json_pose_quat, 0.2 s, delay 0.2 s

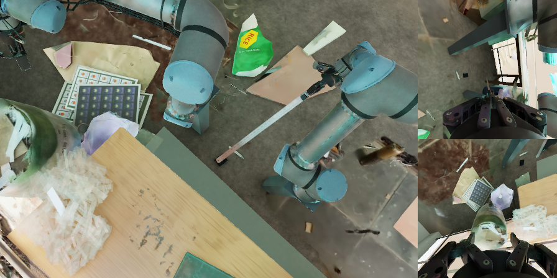R 370 -709 1185, 35 -17 -92, 35 94 -4, 88. L -308 68 774, 77 -21 -61, 57 -21 79, 4. Camera 285 -5 1968, -13 -11 -99, -65 76 0
{"right": {"position": [0.370, -0.709, 1.185], "rotation": [0.191, 0.172, 0.965, -0.054], "gripper": 0.088}, "left": {"position": [-0.308, 0.068, 0.774], "rotation": [0.345, 0.728, 0.524, 0.277], "gripper": 0.004}}

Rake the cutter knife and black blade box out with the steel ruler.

{"right": {"gripper": 0.087}, "left": {"position": [-0.339, 0.129, 0.946], "rotation": [0.439, 0.707, 0.467, 0.300], "gripper": 0.000}}
